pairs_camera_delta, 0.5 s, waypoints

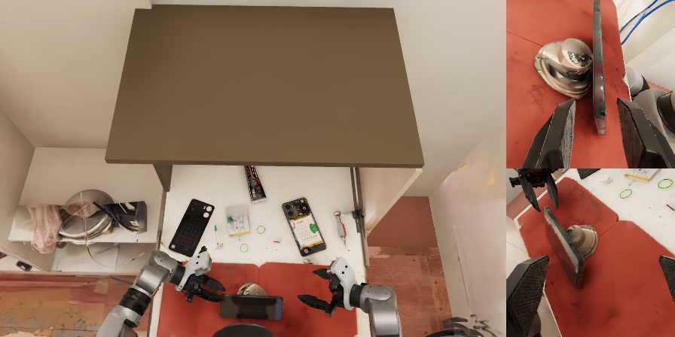R 134 276 985, -82 -6 56, 52 -47 71, 82. L -79 309 1031, 86 46 24, -3 52 -86, 29. Camera 1126, 1 -46 -89

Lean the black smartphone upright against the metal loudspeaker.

R: position x=+0 y=+0 z=+0 grip=+1 | L: position x=-23 y=-26 z=-30 rotation rx=+12.5 ry=+1.5 rz=+0.1 grip=+7
